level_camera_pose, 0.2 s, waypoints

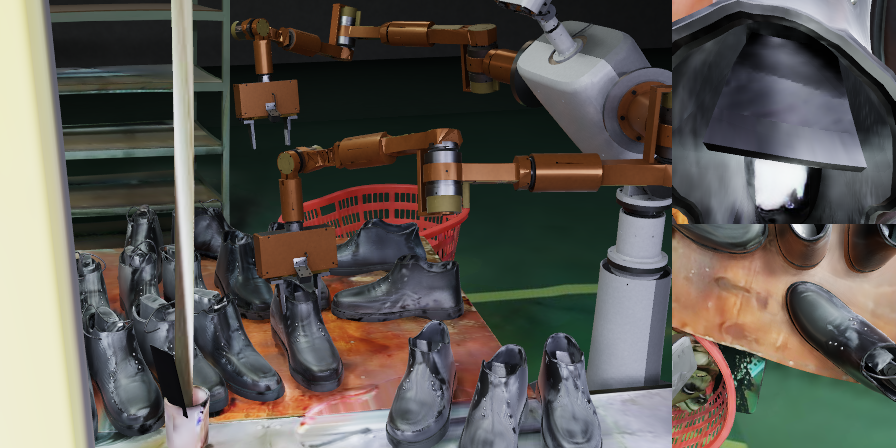R -165 535 2163, 7 99 -16, -89 -1 -45, 84. L -71 725 1596, 7 98 -16, -93 1 -36, 64. Camera 847, 0 33 94, 100 0 0
R459634791507599484411499455084 L482681649507598484407501464064

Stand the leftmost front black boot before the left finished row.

L483684649507598484407501465023
